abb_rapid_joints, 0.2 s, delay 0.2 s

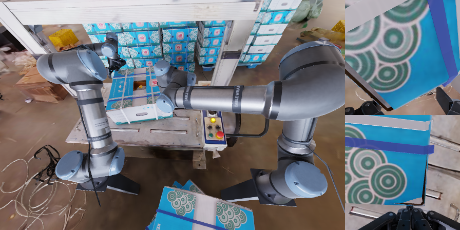R joints -23 -119 -82 -70 83 50, 414 77 142, 11 -6 -99, 30 -95 9, 0. L joints -78 -131 -64 -79 111 115, 736 588 140, -13 33 -93, -95 21 21, 88. Camera -115 3 757, 59 7 -80, 7 -100 -4
T_ROB_R: MoveAbsJ [-22.6,-118.9,-81.8,-70.0,82.7,49.5], vmax, fine, tool0;
T_ROB_R: g_MoveTo 0.0;
T_ROB_L: MoveAbsJ [-78.1,-131.2,-63.5,-78.8,110.9,115.0], vmax, fine, tool0;
T_ROB_L: g_MoveTo 87.6;

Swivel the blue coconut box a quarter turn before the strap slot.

T_ROB_R: MoveAbsJ [-23.4,-118.2,-82.6,-69.3,82.2,46.7], vmax, fine, tool0;
T_ROB_L: MoveAbsJ [-77.8,-129.5,-66.0,-79.2,112.6,112.9], vmax, fine, tool0;
T_ROB_L: g_MoveTo 87.5;
